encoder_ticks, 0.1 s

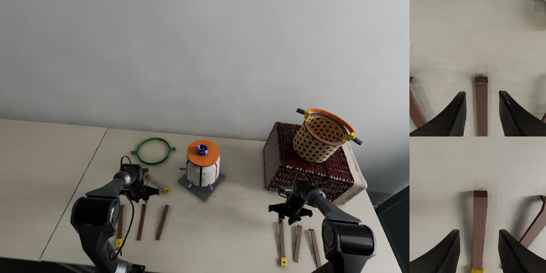R joints 0 98 -52 -1 60 3, 242 -299 71, -18 1 -98, -6 -100 0, 34. L joints 0 101 -54 -1 50 -3, 288 304 66, 0 0 -100, 8 -100 0, 30. Camera -111 36 962, 66 2 -75, 6 -100 3
2048,3164,1454,2039,2730,2078,34,2051,3195,1429,2042,2620,2016,30

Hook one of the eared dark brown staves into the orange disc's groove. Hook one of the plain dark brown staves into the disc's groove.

2047,3180,1476,2039,2692,2081,28,2050,3214,1445,2041,2582,2016,30
